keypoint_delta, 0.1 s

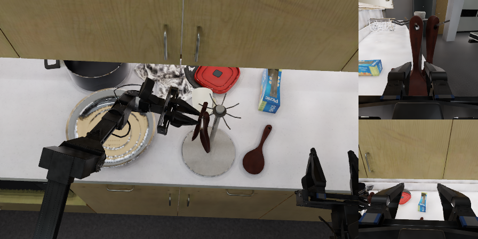R 312 555 217, 8 -8 99, 100 -2 -8, 65. L 70 800 427, 97 0 -25, -25 -1 -97, 23. Camera 1021, 2 88 47, 100 -2 0

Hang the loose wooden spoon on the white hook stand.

R500500500500499500500500500 L500500500498500495501501506
